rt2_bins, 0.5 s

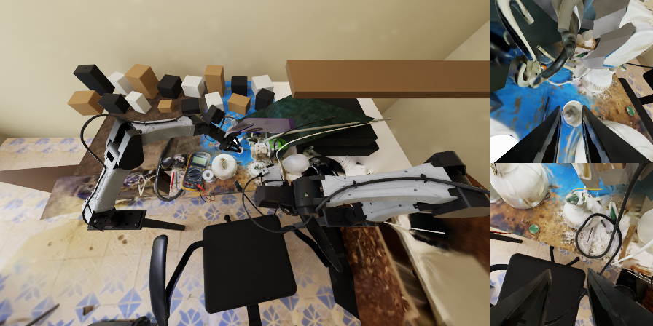R 97 -133 102, 45 21 -87, 41 -91 -1, 47. L 317 -16 62, -27 -79 -55, -95 11 30, 29. Camera -68 -34 657, 45 -2 -89, -1 -100 1

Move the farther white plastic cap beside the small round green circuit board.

0 128 128 128 128 128 128 132 88 159 175 118 127 171 255
